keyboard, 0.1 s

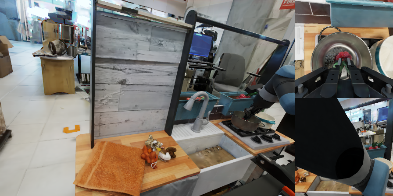R 586 288 670, 8 90 43, 92 -23 31, 9. Camera 504, 6 37 93, 99 -15 0

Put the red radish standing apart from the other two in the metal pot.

> z25
